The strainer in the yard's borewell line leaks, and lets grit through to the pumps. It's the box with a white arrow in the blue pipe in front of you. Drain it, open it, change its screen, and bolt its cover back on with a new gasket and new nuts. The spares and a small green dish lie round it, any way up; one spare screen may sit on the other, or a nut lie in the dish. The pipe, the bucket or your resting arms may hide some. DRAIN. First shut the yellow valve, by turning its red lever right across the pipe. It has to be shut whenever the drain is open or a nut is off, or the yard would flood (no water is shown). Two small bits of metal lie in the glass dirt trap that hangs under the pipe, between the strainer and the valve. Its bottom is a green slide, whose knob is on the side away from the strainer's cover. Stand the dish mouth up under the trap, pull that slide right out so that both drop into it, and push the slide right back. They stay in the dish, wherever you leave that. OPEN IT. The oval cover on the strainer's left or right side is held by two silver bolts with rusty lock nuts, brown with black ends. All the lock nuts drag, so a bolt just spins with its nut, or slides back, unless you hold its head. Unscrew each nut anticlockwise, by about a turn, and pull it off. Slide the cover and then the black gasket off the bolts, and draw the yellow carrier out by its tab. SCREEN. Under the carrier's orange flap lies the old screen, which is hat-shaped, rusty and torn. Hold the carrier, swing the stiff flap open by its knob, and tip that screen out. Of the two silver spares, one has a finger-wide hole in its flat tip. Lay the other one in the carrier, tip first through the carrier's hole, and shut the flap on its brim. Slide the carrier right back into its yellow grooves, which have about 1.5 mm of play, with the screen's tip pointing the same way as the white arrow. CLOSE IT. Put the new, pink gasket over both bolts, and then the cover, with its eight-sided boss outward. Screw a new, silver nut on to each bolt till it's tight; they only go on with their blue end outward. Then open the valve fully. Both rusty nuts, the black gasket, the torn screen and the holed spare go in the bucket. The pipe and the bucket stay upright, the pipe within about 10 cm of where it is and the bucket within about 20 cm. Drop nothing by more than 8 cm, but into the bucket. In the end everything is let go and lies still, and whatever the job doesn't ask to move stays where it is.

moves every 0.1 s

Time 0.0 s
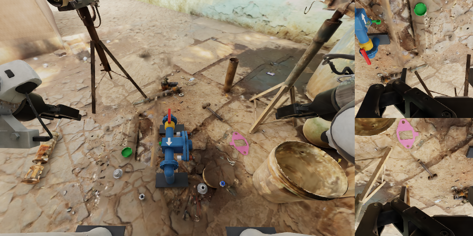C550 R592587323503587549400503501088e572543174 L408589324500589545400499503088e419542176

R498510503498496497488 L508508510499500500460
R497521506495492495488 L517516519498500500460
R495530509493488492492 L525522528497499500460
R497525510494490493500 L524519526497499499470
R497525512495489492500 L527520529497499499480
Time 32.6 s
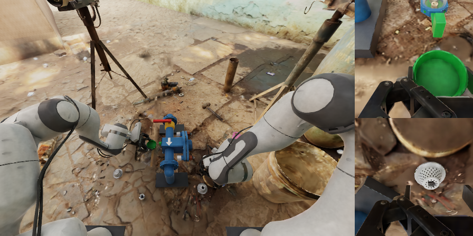C550 R543716304475594476570500428076e590551300 L458724371578563503504500400072e398581312

L544515499501499499490
L540513501
L537511504
L534509506
L527510506
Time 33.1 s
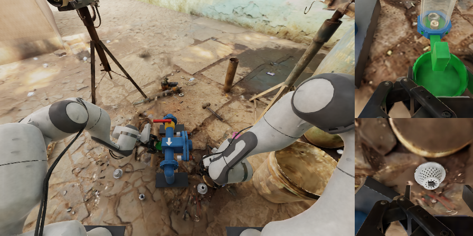C550 R543716304475594476570500428076e590551300 L472727370578563503504499400072e403585314

L521512506
L512512505
L506510505
L502508504
L502507504
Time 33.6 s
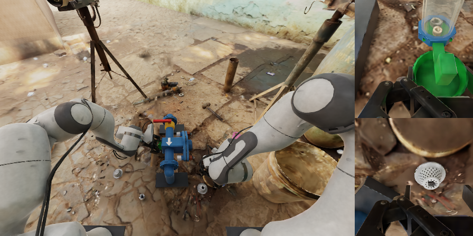C550 R543716304475594476570500428076e590551300 L476728370578563503504499400072e406587315

L502506504
L502506503
L502505503501499500516
L502504502501499500516
L502502501501500500516
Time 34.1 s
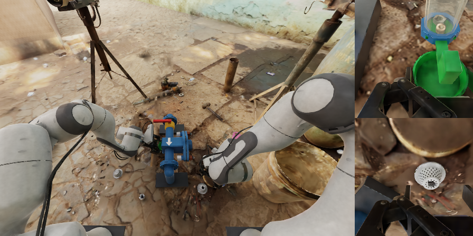C550 R543716304475594476570500428076e590551300 L476729371578562504505500400082e406588315

L501501501501500500510
hold
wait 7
L485497498499500498500
L470495497499500496500
L470495497499500495500
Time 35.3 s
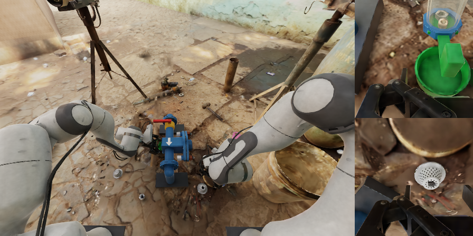C550 R543716304475594476570500428076e590551300 L473730372578562506507501400088e404588315

L462491496500501493500
L458489494500502492500
L467489493499503493500
L479491492499504495500
L491492493499504497500
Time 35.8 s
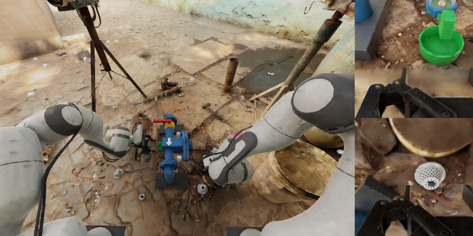C550 R543716304475594476570500428076e590551300 L461729372582557508509501400088e396589313

L500493493499504499500
L502494493499505499500
L501494493499504499460
L500494493499504499460
L499494495499503499460
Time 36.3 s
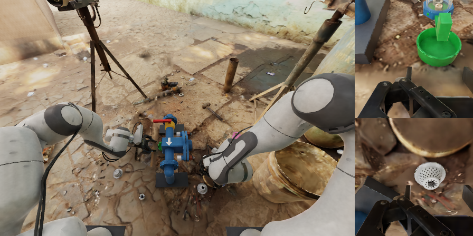C550 R543716304475594476570500428076e590551300 L462728372583556506507501400070e396589313

L497495496498502500461
L497497496498501500471
L498498497498500500481
L500499497499500500490
L501500497
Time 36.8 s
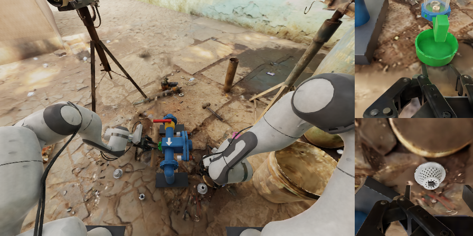C550 R543716304475594476570500428076e590551300 L461727371583556505505501400036e396588313

L501500497
hold
hold
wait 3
L505501501
L511501501
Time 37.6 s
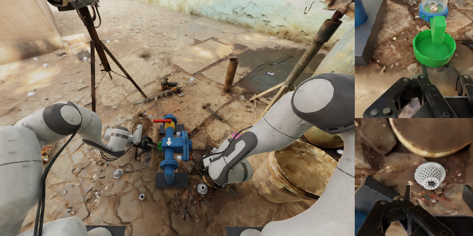C550 R543716304475594476570500428076e590551300 L461727370583556504505500400036e396587313

L517501502
L522501503
L527501504
L529502506
L531503506
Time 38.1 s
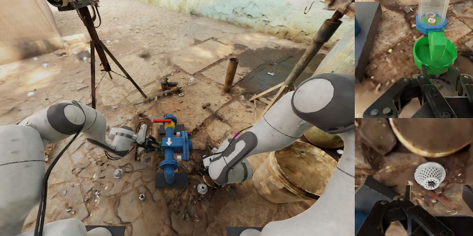C550 R543716304475594476570500428076e590551300 L469726370583555502502500400036e399587314

L532505507500497501500
L528506506500496501500
L523507507500496501500
L515508507501496500500
L508508507501496500500
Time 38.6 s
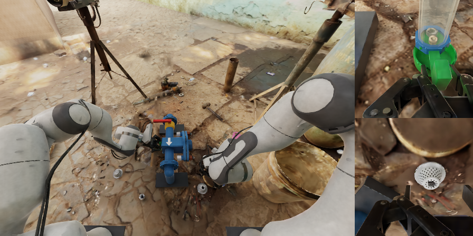C550 R542716304475594476570500428076e590551300 L478725370583556501501499400036e404587315

L504508507501496500500
L503509507501496500500
L503508507501496500500
L503508507501496500500
L488506506501496499500
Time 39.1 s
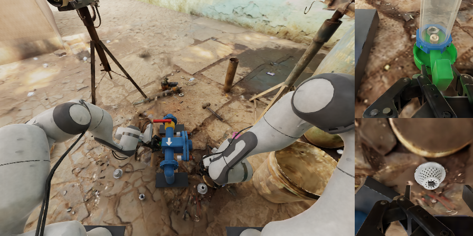C550 R542716304475594476570500428076e590551300 L478726370582557502503499400036e404587315

L473504505
L473502505
L464497503
L461492500
L469476497501503497500
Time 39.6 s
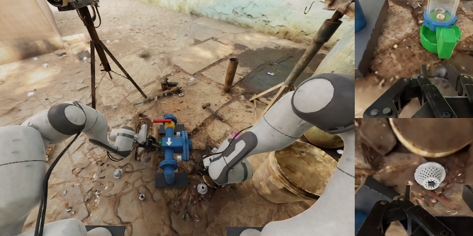C550 R542716304475594476570500428076e590551300 L467728372582557507509499400036e399587313

L477461496501504496500
L486447494501504496500
L491440490501505497500
L494452488500504498500
L496466486499504499500
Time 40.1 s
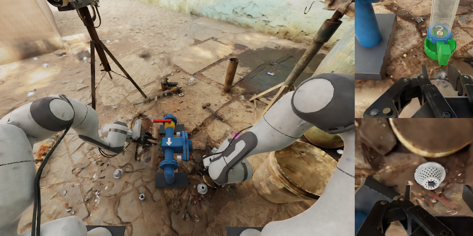C550 R542716304475594476570500428076e590551300 L462715374584554507508502400036e396579311

L498479486498503499500
L499487487498503498500
L499490489498502498500
L498490491498502498500
L497491493
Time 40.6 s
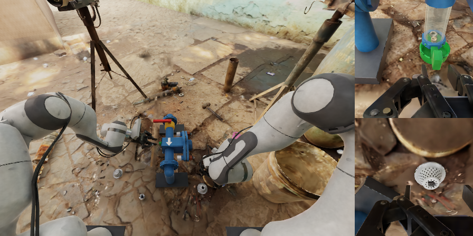C550 R542716304475594476570500428076e590551300 L463712372585553506507501400036e396576310

L497492495
L498495497
L499498498
hold
L500502499
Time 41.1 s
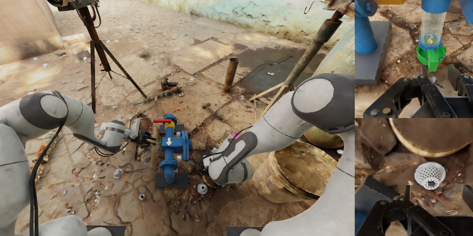C550 R542716304475594476570500428076e590551300 L462710371585553504505500400036e395574309

L500503500
L500503501
L500502501
L500502501
L501502501
L501502501
L501502501
L510508502
L519514503
L527520505
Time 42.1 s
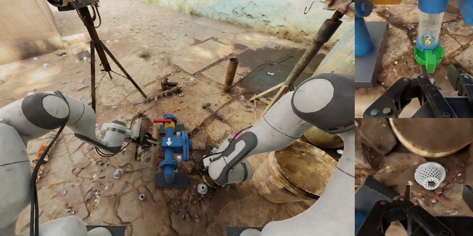C550 R542716304475594476570500428076e590551300 L464711369585553503504499400036e396574310

L531524508
L523521510
L515515512501497500500
L507509512501496500500
L502506512501496500500
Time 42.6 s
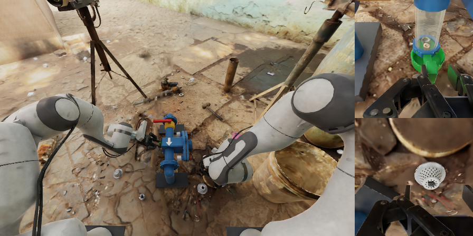C550 R542716304475594476570500428076e590551300 L471715369585553500501499400036e400579312

L501504511501496500500
L501504511501496500500
L502503509501496500464
L502502506501497500464
L502501503501498500467
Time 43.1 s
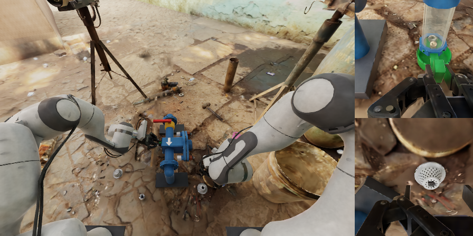C550 R542716304475594476570500428076e590551300 L471717371584553503504499400019e400580312

L500500501501500499477
L499499501501500499485
L499499502501500499485
L499499502501500500485
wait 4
L490499501
L481499501
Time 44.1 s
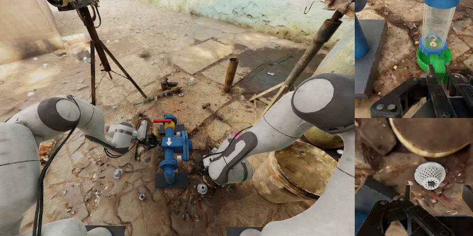C550 R542716304475594476570500428076e590551300 L471717371585553503505499400016e399580312

L474499500
L470499500
L470499500
L472499500
L475499500
